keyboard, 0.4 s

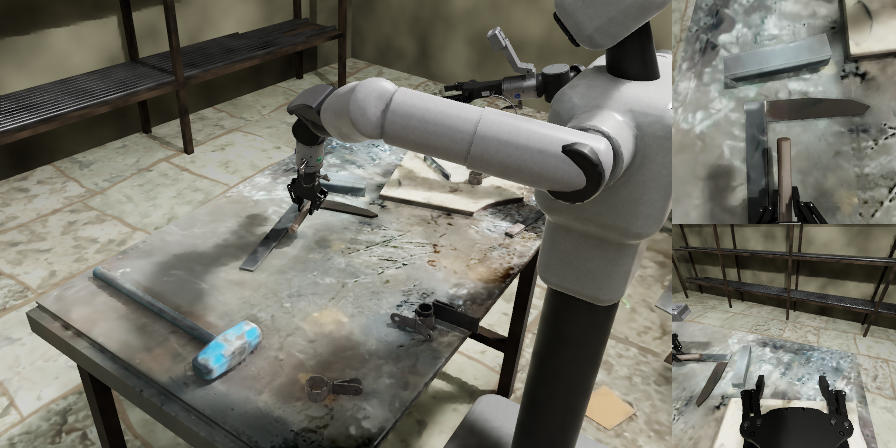R 270 561 1475, -90 25 35, 35 -2 94, 70. L -66 734 1223, -8 96 28, 91 18 -37, 17. Camera 796, 0 54 84, 100 0 0

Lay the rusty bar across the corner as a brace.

L> d10 f2 w51 e25 j7 x17
